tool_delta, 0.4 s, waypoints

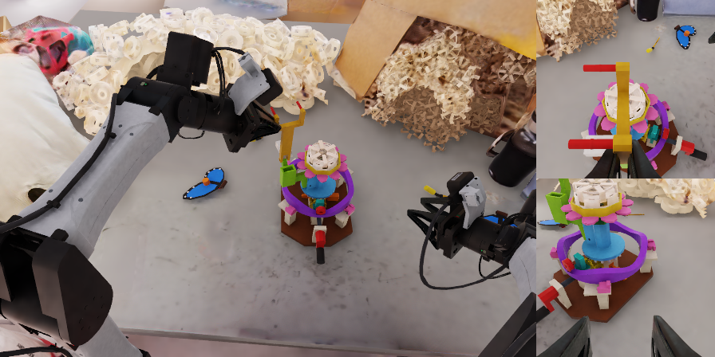R 286 565 378, -61 34 71, 76 0 65, 39. L 7 442 472, 80 51 32, 34 6 -94, 9. Camera 752, 0 78 62, 100 0 0

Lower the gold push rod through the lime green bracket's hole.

R500500500500500500501 L491493513494502494491
